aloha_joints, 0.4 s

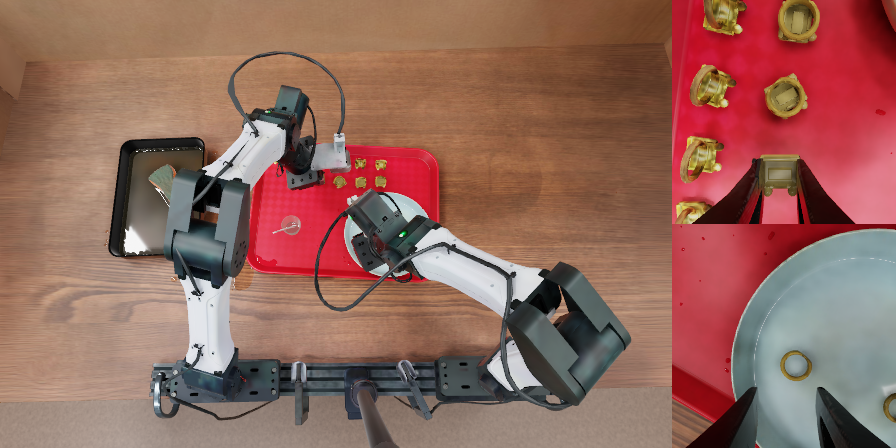R joints 43 94 50 -28 3 17, 253 -32 64, 28 17 -94, 42 -91 -4, 34. L joints -16 128 92 -47 19 67, 412 72 38, 3 -35 -94, -100 -10 0, 20. Camera 15 30 928, 31 1 -95, -2 -100 -1
[-0.285, 2.231, 1.612, -0.818, 0.327, 1.166, 0.21, 0.750, 1.634, 0.874, -0.482, 0.058, 0.289, 0.36]

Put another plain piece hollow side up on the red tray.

[-0.287, 2.212, 1.604, -0.813, 0.312, 1.152, 0.09, 0.749, 1.605, 0.842, -0.473, 0.078, 0.285, 0.37]
